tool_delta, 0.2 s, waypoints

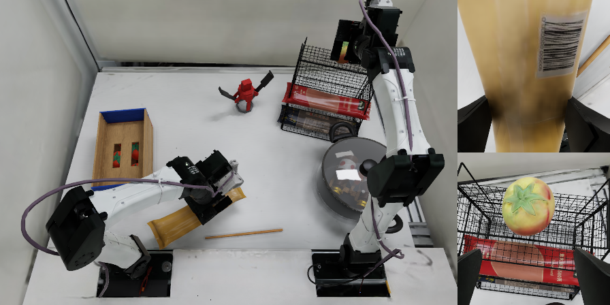R 355 625 681, 13 49 86, 99 0 -15, 87. L -77 876 301, 16 98 11, 58 -1 -82, 65. Camera 951, 1 87 49, 100 -1 0

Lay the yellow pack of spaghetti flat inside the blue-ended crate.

R500500500500500500501 L511488470502507494459
